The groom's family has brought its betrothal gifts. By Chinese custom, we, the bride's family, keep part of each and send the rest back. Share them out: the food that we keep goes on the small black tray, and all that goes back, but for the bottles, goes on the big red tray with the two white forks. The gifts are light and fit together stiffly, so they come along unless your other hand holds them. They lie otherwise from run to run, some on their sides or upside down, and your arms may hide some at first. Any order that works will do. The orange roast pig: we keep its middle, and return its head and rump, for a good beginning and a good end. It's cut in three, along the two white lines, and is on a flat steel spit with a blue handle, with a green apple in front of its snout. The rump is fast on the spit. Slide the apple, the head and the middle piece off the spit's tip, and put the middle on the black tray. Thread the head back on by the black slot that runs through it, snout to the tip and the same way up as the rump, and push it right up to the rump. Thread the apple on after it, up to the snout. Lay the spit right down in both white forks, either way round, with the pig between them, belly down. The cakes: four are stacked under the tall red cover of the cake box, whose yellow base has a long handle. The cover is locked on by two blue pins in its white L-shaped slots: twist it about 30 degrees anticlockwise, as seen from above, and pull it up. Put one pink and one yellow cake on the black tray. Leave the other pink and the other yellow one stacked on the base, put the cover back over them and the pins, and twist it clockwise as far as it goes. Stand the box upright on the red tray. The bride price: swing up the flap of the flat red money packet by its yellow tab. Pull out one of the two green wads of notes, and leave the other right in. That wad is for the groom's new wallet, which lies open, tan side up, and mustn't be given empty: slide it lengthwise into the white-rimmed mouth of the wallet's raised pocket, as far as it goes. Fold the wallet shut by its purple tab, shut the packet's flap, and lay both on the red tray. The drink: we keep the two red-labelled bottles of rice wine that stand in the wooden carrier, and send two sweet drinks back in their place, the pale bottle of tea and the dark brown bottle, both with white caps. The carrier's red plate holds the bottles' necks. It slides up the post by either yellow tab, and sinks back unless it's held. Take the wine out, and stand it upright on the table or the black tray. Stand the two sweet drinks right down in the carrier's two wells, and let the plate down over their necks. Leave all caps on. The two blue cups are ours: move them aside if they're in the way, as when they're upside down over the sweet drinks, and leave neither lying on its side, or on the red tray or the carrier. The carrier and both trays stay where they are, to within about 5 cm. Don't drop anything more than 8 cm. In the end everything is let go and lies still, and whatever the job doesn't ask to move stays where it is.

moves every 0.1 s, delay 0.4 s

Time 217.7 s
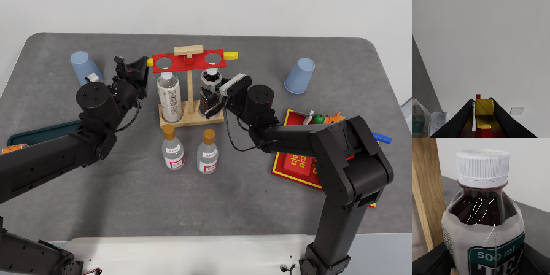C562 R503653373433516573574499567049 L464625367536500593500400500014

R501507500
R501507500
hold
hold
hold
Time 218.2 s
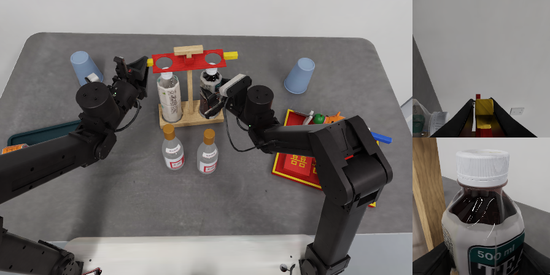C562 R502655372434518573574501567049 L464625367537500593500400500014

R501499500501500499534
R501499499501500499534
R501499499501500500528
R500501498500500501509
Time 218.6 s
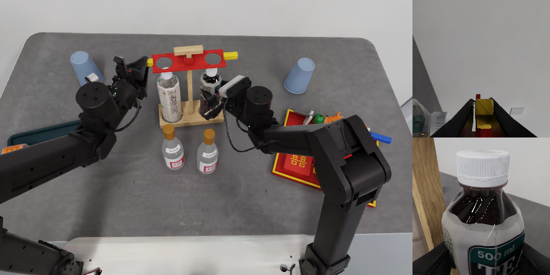C562 R503655373434518573574501567049 L464625367537500593500400500014

R508503489 L501513500
R516503480 L501527500
R521501476 L501531500
R520499475 L501527499
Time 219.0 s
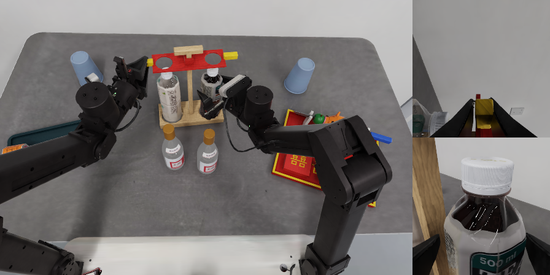C562 R503654373434517573574499567081 L464625367537500593500400500014

R519501474 L501522499
R519501474499499500500 L501520499
R511500483 L501512499
R503499493 L501504499
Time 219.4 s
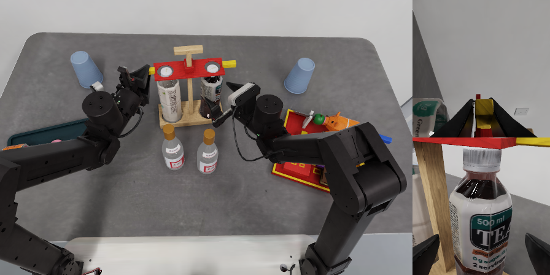C562 R511655365435517574575499566082 L464635367536501593500400501014

R499502497 L501500499500501500526
R499502498 L501501499500501500526
R499502498 L501501499500501501521
R499502498 L503502497
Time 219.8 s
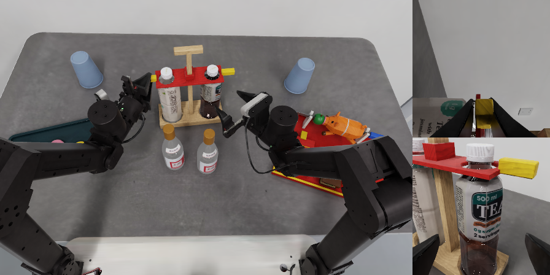C562 R516654359435517574576499566082 L464640367536500593500400500014

R499502498 L498502486
R500502499 L493503474
L491499470
L491498470
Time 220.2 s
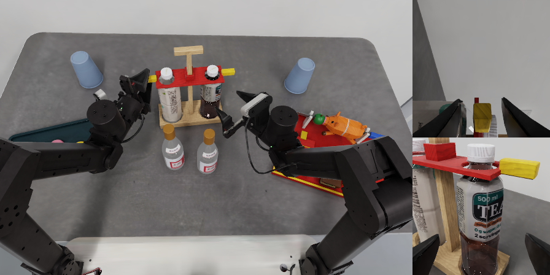C562 R516654359435517574575500566082 L463640367535500594499400500039

L493499475
L494499479
L496499486
L498499490
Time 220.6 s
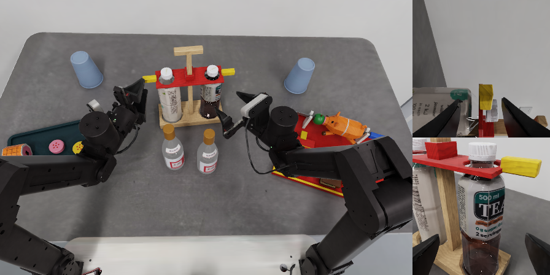C562 R515655359435518574575500566082 L460641357535501593500400501039

L500500495
L501500497
L501499498
L501499498
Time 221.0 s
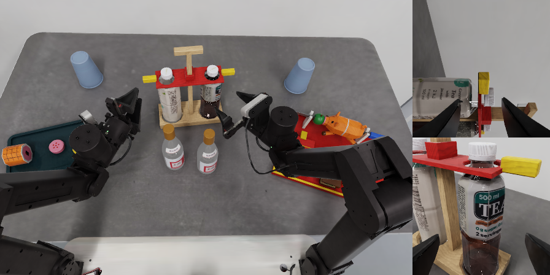C562 R515655359435518574575500566082 L457640351536501593500400501039

L502499499
L502500499
hold
hold
hold
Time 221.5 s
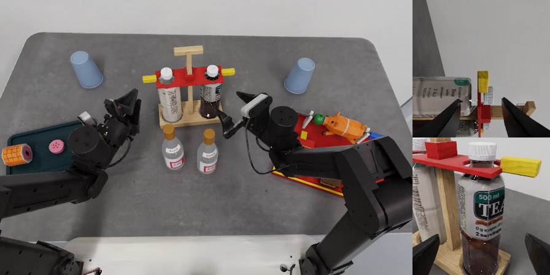C562 R516655359435518574575500566082 L457640351536500593500400500039

hold
hold
hold
hold
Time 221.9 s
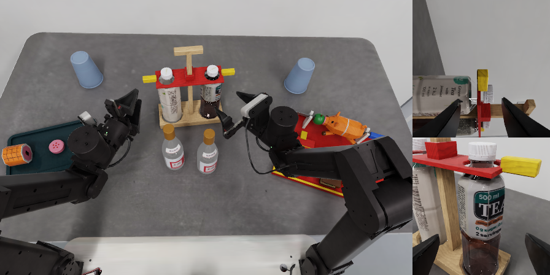C562 R516655359435518574575500566082 L458640351537500593500400500039

hold
hold
hold
hold
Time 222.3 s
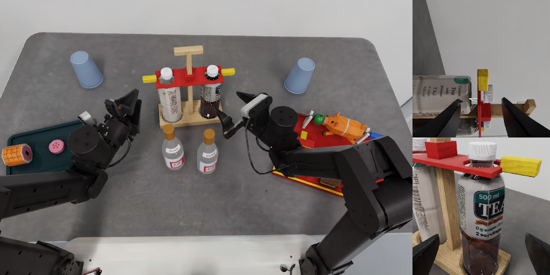C562 R516655359435518574575500566082 L458640351537500593500400500039

hold
hold
hold
hold
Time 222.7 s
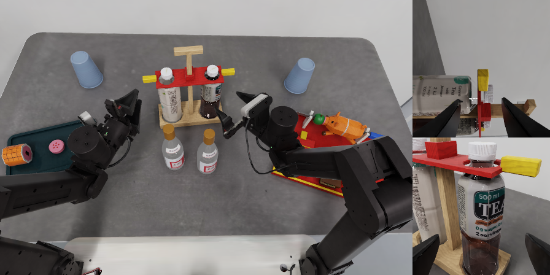C562 R516655359435518574575500566082 L458640351537500593500400500039

done
